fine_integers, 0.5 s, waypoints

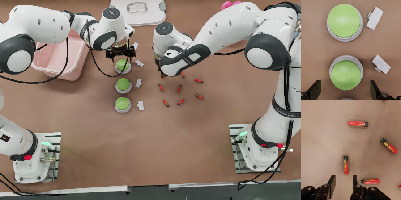R 358 -103 55, 0 0 -100, -96 -29 0, 31. L 433 100 72, 0 0 -100, -1 -100 0, 84. Camera -272 -23 1195, 39 -1 -92, -5 -100 -1
35830,-10264,5486,-25186,18741,-19,3130,43281,9958,7226,31396,-86,-38,8394

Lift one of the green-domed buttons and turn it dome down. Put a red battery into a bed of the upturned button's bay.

35479,-9929,1337,-25816,17973,-14,3114,43370,10100,3516,31387,-90,-72,8395
